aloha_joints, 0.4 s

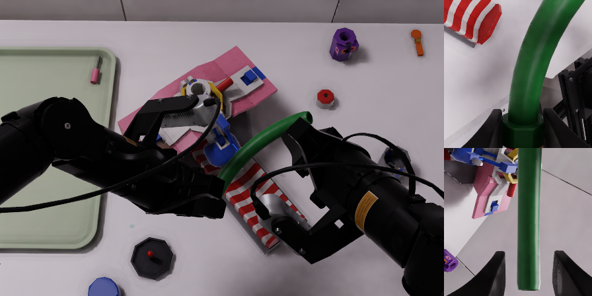R joints 53 65 -43 -53 25 -53, 259 -83 280, 74 44 -51, 19 59 78, 30. L joints -33 85 -57 -45 54 6, 203 24 219, -5 -65 -76, -25 -73 64, 25. Camera -28 -8 864, 43 2 -90, 2 -100 -1
[-0.573, 1.482, -0.997, -0.779, 0.935, 0.110, 0.25, 0.922, 1.137, -0.746, -0.930, 0.438, -0.932, 0.30]

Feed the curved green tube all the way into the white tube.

[-0.576, 1.474, -0.995, -0.790, 0.937, 0.118, 0.15, 0.923, 1.136, -0.746, -0.930, 0.438, -0.932, 0.31]
